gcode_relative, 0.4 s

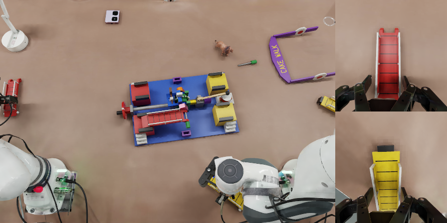R -64 -224 32, -13 -20 -97, 81 -58 1, 66. L 323 773 31, 26 3 -96, 12 -99 0, 72. Camera -94 15 1027, 35 1 -94, 1 -100 -1

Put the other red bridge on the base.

T1 G91 G1 X-1.0 Y-0.1 Z0.1 A0.0 B0.2 C-0.1 S66.1
T2 G91 G1 X0.5 Y0.2 Z0.3 A0.0 B0.0 C0.0 S71.9
